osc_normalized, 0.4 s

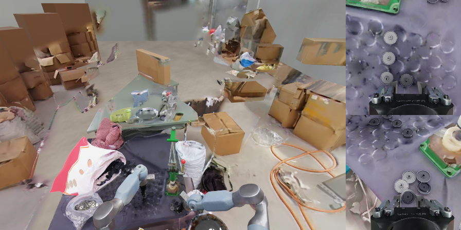R 520 60 -1, 32 38 -87, 77 -64 0, 31. L 594 301 35, -1 0 -100, -100 -8 1, 44. Camera -151 98 1282, 84 -1 -55, -2 -100 0

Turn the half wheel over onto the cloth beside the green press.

[0.000, 0.000, 0.078, 0.004, -0.004, -0.002, 0.60, 0.000, 0.000, 0.000, 0.000, 0.000, 0.000, 0.14]
